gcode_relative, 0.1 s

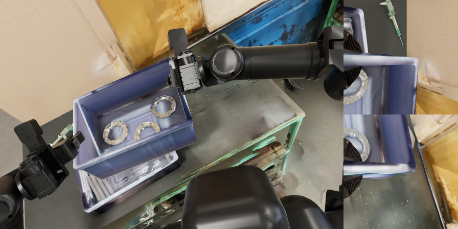R 540 46 263, 59 22 -78, 8 -97 -22, 21. L 428 416 275, 78 2 -62, 11 -99 10, 19. Camera -3 -1 875, 56 12 -82, -16 -95 -25

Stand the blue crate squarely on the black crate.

T1 G91 G1 X-0.2 Y4.9 Z-0.1 A0.0 B0.0 C0.7 S0.0
T2 G91 G1 X-4.2 Y3.3 Z0.4 A0.0 B0.0 C0.8 S0.0
